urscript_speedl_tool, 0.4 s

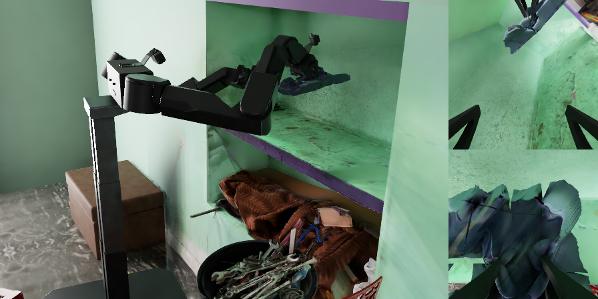R 307 349 1700, 61 70 37, 51 1 -86, 42. L 185 422 1956, 75 -6 -66, -36 80 -48, 99. Camera 626, 0 34 94, 100 0 0

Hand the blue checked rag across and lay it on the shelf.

speedl(in_tool([0.019, -0.060, -0.030, 0.09, 0.02, -0.07]), a=5) # right
rq_move(255) # right
speedl(in_tool([0.011, -0.001, 0.023, -0.07, 0.10, 0.12]), a=5) # left
rq_move(2) # left
